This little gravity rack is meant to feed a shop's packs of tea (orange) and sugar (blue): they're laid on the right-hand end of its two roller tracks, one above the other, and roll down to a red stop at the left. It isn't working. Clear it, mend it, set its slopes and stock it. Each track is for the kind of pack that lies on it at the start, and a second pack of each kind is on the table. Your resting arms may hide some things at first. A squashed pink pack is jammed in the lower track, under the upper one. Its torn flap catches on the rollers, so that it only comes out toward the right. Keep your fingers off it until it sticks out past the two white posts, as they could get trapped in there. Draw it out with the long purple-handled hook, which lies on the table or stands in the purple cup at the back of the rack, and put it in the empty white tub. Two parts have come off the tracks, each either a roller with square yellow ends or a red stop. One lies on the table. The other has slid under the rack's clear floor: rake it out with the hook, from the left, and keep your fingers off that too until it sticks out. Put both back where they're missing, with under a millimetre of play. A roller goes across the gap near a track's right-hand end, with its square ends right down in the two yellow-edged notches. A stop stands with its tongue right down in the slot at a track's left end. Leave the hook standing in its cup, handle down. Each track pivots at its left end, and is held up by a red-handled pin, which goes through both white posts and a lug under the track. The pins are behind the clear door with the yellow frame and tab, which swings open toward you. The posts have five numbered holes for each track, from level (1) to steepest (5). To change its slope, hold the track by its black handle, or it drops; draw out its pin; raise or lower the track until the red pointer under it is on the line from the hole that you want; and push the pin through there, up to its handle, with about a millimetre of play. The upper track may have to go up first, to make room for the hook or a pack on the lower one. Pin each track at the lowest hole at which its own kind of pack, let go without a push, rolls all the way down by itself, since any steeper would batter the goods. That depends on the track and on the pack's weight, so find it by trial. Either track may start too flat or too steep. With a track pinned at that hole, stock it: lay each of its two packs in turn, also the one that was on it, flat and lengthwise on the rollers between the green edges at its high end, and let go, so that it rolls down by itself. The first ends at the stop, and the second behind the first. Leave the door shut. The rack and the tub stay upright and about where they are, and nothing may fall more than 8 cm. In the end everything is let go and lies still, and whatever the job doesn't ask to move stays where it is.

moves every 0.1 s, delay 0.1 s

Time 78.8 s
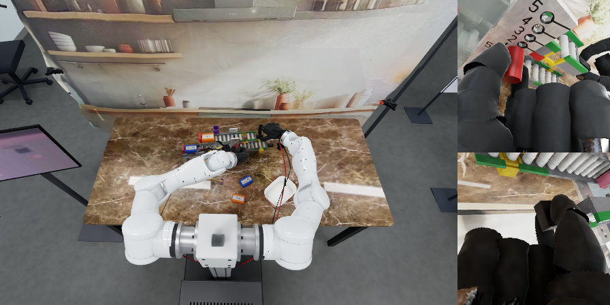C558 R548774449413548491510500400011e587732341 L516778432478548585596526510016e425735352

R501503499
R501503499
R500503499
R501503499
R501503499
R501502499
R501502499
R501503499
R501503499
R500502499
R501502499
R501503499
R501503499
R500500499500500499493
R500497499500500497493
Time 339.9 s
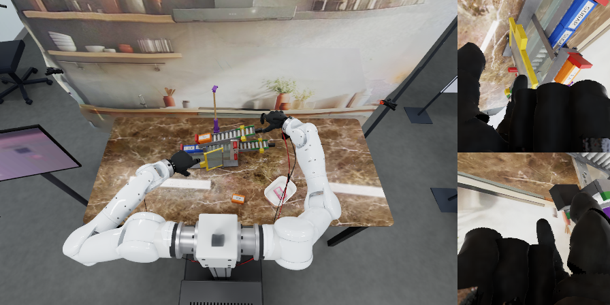C558 R550747444424565497505500400033e596731334 L462759394522597511551479583047e380729301

R498502499 L526500503510511511495
R498503499 L526500504511511511500
R498502499 L526499503511511511500
R498502499 L526499504510511511500
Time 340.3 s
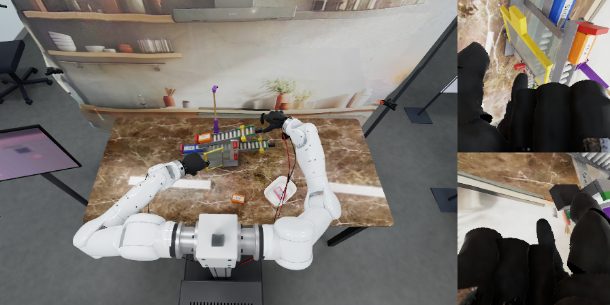C558 R550747444424565497505500400033e596731334 L472760395508597524567476570042e384733308

R498502499 L526499505510511511500
R499502499 L525500506510511511500
R499502499 L524500506510511511500
R499502499 L524500507510511511500
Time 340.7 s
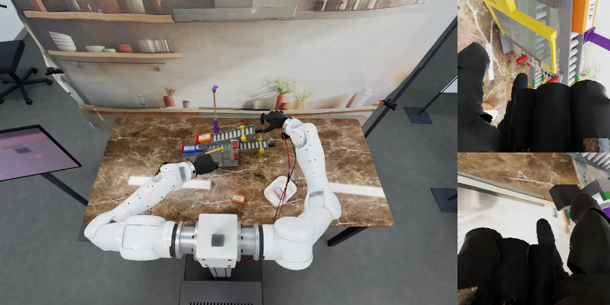C558 R550747444424565497505500400033e596731334 L481760397497592539581479555041e390738316

R499502499 L524500508510510511500
R499502499 L524500509511510512500
R499502499 L524500509511511512500
L524501510510511512500
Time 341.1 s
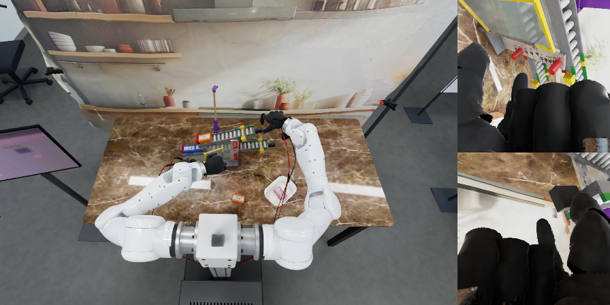C558 R550747444424565496505500400033e596731334 L491760400489583555591486539041e396740324

L524501512510510512500
L524500514510510512500
L523500514509510513500
L523500517510510513500
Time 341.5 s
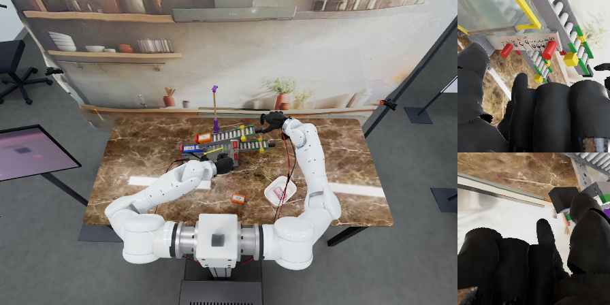C558 R550747444424565496505500400033e596731334 L500761405484571568597499524041e403739334

L524500519510510513500
L522501520509509513500
L519500520508508511500e514481530
L514500516506506509500e509481524
